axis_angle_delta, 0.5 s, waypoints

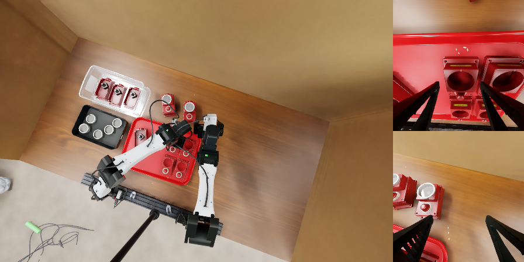R 511 -138 123, 70 22 -68, 30 -96 0, 92. L 363 1 50, -7 2 -100, 3 -100 -2, 73. Camera 365 -132 944, 10 4 -99, 34 -94 0

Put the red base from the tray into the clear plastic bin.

right position: 0.0 0.0 0.0; rotation: 0.18 -0.98 -0.01 0.1; gripper: 9.3
left position: 0.1 3.1 5.7; rotation: -0.04 -0.95 0.31 7.0; gripper: 7.4
